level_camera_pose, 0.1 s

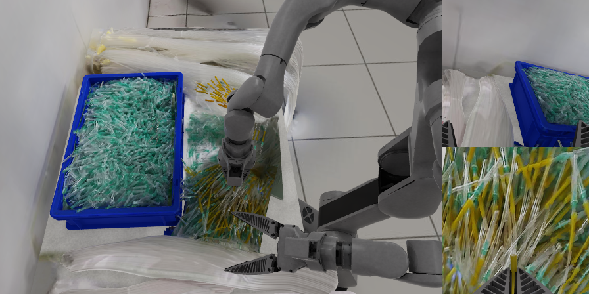R 45 948 514, 0 100 0, -100 0 10, 3. L 29 814 283, -91 35 23, 12 -31 94, 119. Camera 1068, 0 83 56, 100 0 0
R511737378500600500400500510003 L507704321409535523512469594119

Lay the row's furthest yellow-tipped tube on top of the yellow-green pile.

R512738373500600500401500511000 L507704321409534523512469594119
